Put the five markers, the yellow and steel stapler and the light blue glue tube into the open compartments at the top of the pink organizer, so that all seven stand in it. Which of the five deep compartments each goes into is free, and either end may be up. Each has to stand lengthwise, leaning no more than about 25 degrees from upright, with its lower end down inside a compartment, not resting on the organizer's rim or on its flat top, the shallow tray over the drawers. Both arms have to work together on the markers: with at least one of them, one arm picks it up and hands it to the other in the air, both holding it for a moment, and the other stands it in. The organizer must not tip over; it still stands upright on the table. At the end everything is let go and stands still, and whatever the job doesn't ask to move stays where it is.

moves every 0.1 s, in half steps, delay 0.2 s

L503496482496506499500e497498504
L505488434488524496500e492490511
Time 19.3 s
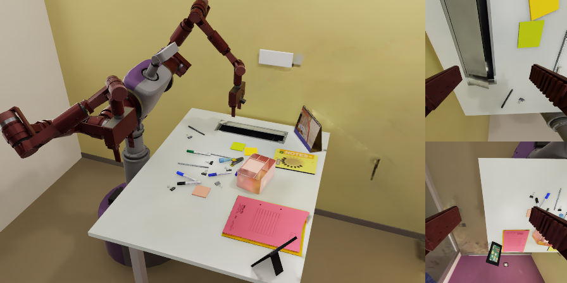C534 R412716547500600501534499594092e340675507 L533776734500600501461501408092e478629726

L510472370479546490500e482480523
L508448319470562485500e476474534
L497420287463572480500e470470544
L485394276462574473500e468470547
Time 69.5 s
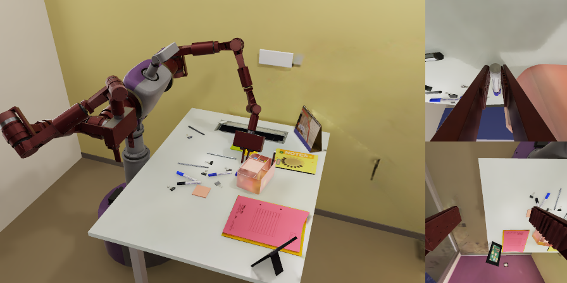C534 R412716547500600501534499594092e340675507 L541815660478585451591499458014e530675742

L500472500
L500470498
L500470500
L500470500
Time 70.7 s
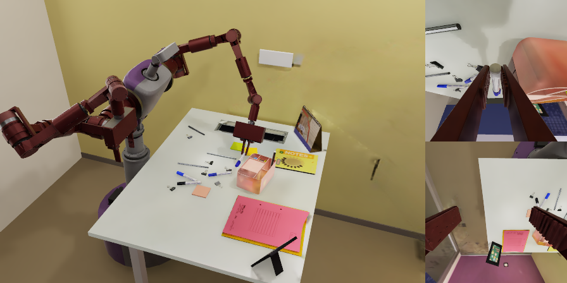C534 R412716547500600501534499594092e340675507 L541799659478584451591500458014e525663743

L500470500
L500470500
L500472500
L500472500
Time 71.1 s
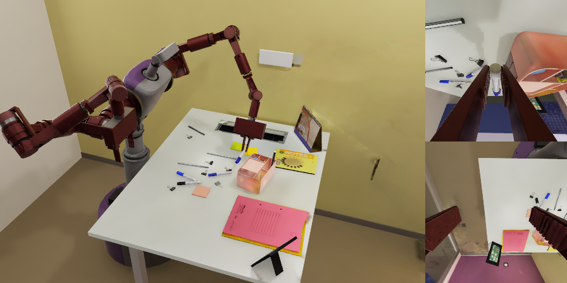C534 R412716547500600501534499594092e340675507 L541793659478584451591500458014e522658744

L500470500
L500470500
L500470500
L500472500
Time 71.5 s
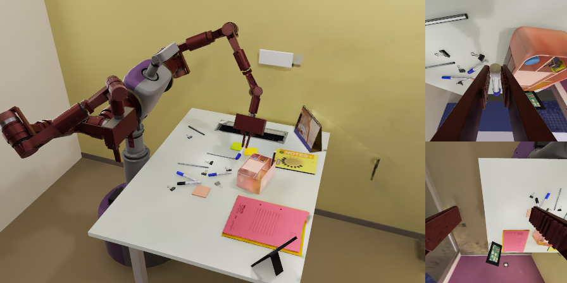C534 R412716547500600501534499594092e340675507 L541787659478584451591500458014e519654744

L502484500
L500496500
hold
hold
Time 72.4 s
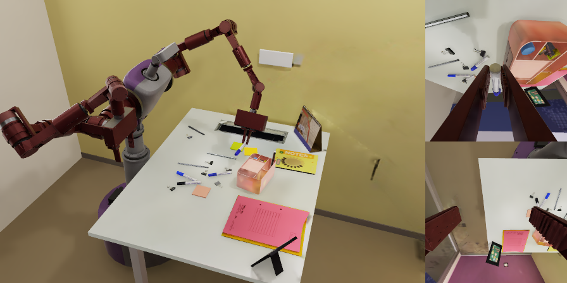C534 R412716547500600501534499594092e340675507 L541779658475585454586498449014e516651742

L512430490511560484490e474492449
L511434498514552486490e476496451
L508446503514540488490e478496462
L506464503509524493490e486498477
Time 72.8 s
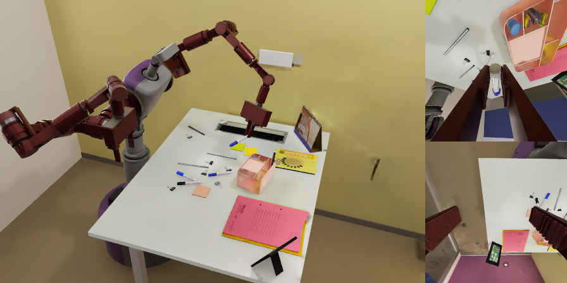C534 R412716547500600501534499594092e340675507 L543766656468591472556494417014e512650732

L502486500503508496490e495500491
hold
hold
hold
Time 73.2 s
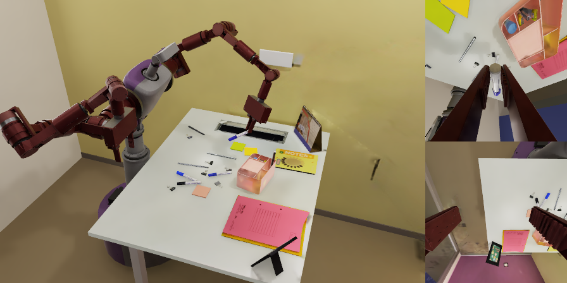C534 R412716547500600501534499594092e340675507 L544760656469593482543497410014e509649728

hold
R510498500498500500500e504490503
R541494497492502497500e519464507
R582490496485504491500e542432515
R624488497480502486500e571406524
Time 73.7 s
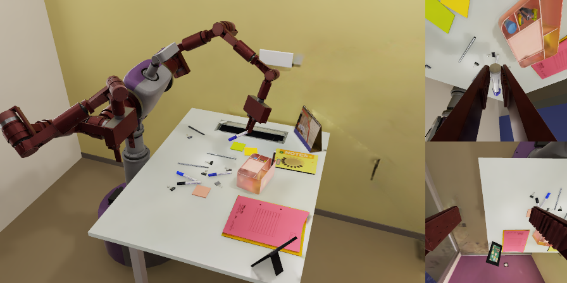C534 R414716547501600500534500594092e342673508 L544760656469593482543497410014e509649728

R663494505476496486500e606390534
R697506525472486483500e645388543
R722526556473474481500e680402553
R737552597479462480500e709428561
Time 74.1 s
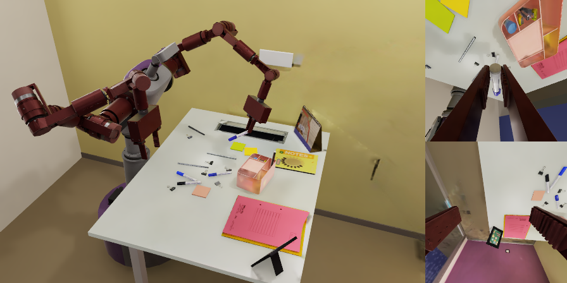C534 R444714547512598484533511594092e360654513 L544760656469593482543497410014e509649728

R735582647487450482500e727462571
R712608698496444485500e732500580
R675626738506440487500e722534588
R625630760516440489500e696560590
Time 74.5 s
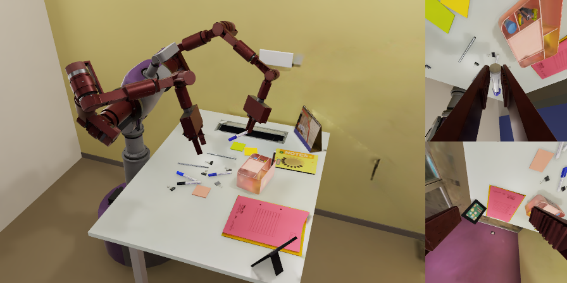C534 R493726571533592479508519598092e401642527 L544760656469593482543497410014e509649728

R574620760521446493500e664574586
R534598733521454495500e629576578
R510570684519466497500e591564562
R498540611512480500500e550540539
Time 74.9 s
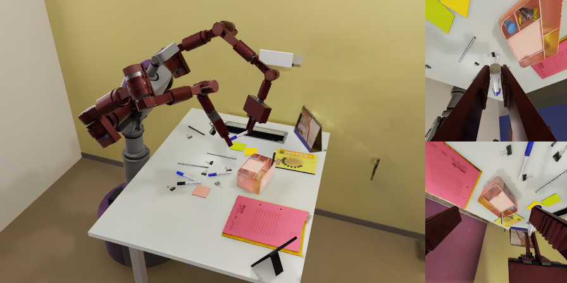C534 R517751623544589506469509594092e439652543 L544760656469593482543497410014e509649728

R497516542504492501500e520516515
R499504508
R500500500
hold
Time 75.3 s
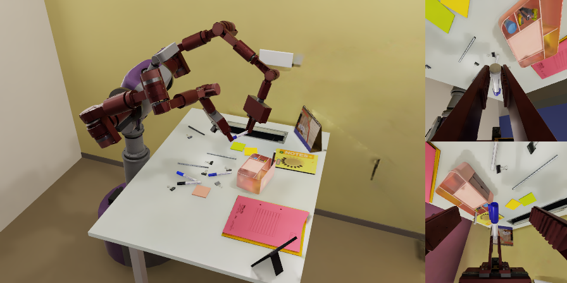C534 R517758643543588518457503590092e450660551 L544760656469593482543497410014e509649728

hold
R506504501500500500460
R512510504500500500460
R513512504500500500469
R508508503500500500484
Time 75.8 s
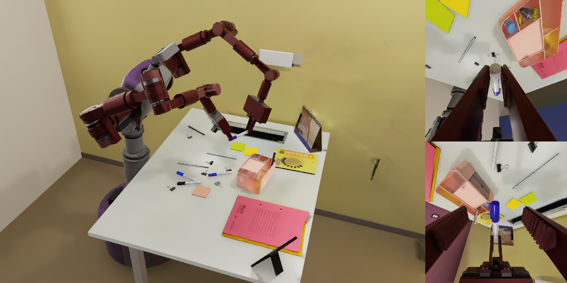C534 R518758643543588518457502590064e450660551 L544760656469593482543497410014e509649728

R506506501500500500493
R508508501
R508510503
R506510503
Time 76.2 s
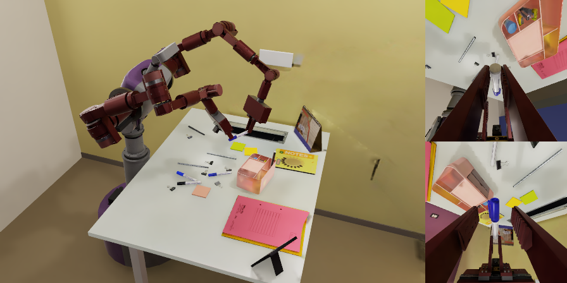C534 R520759644543588519457502590042e452662552 L544760656469593482543497410014e509649728

R504508501
R504508501
R504508501
R502508500
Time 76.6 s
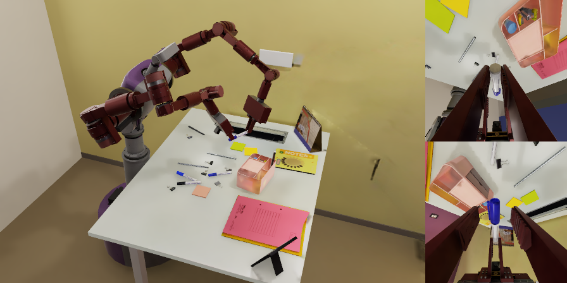C534 R521761645543588519457502590041e453663553 L544760656469593482543497410014e509649728

R502506500
R502504500
R502504500
R502506500
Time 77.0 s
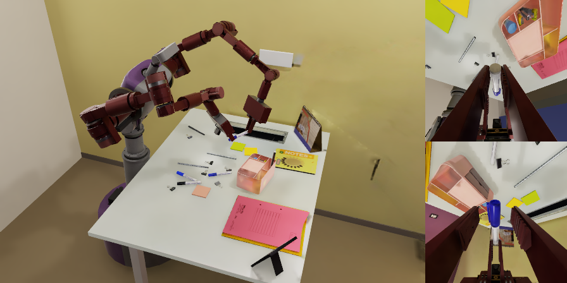C534 R522763645543588519457502590041e453664553 L544760656469593482543497410014e509649728

R502506500
R502504500
R500504500
R502504500
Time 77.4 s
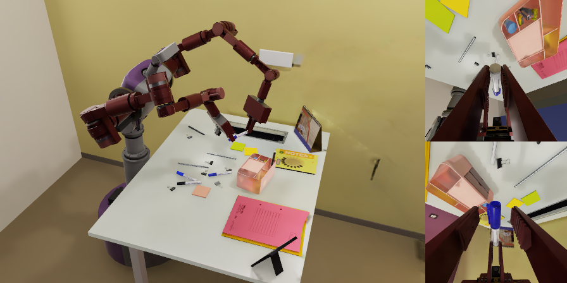C534 R522764645543588519457502590041e454664554 L544760656469593482543497410014e509649728

R502504500
R502504500
R502506500
R502506500
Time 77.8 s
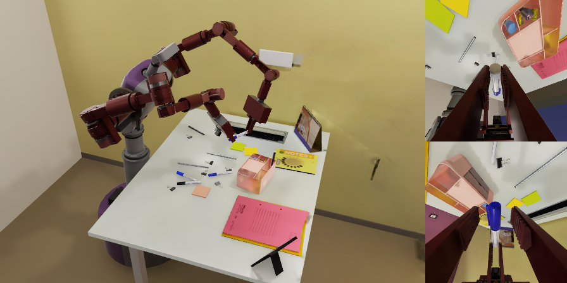C534 R523764645543588519457502590041e454665554 L544760656469593482543497410014e509649728

hold
R500502500500500498460
R500500502500500498460
R500500500500500500482
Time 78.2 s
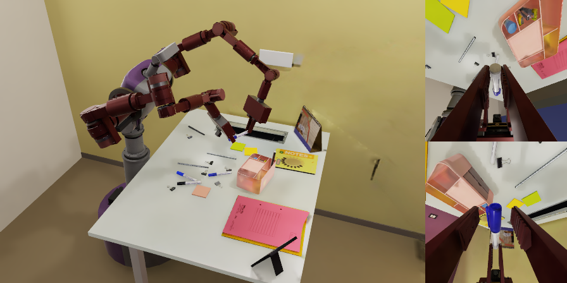C534 R523765645544588519457502590030e455665554 L544760656469593482543497410014e509649728

R500500500500500500484
R500500500500500500484
R500500500500500500484
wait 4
L500500500500500500520
L500500500500500500520
L500500498500500500510
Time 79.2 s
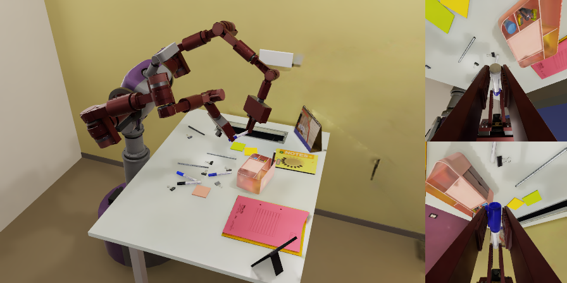C534 R523765645544588519457502590018e455665554 L544760656470593482543496410018e509649728

hold
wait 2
L506488503
L509478506
L509474506
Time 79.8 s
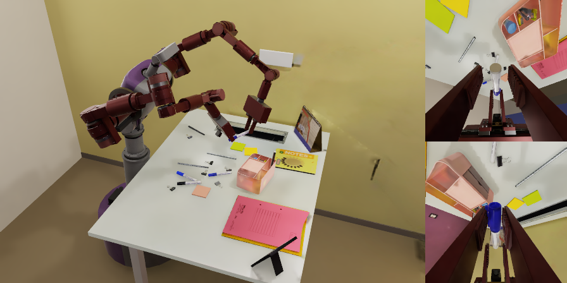C534 R523765645544588519457502590018e455665554 L544759656469593482543497410033e509649728

L510474504
L510476504
L506488503
L502496500
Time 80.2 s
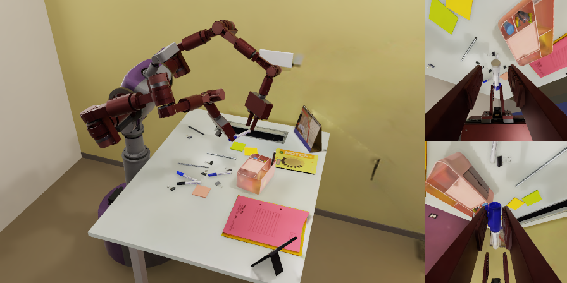C534 R523765645544588519457502590018e455665554 L546754657469593482543497410033e508648729

hold
hold
L543510568514494490500e497492516
L618520702538480470500e490470547
L627512732542478467500e486464557
